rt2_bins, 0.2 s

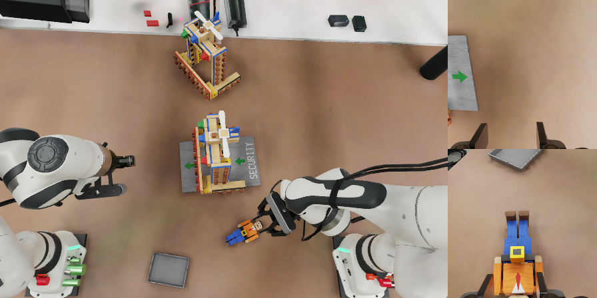R 93 -171 102, -27 58 -77, 90 43 0, 46. L 254 279 265, 26 -9 -96, -10 99 -11, 51. Camera -12 -4 1117, 35 -4 -93, 0 -100 4

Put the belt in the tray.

0 121 139 116 128 128 131 124 128 128 128 128 128 128 110
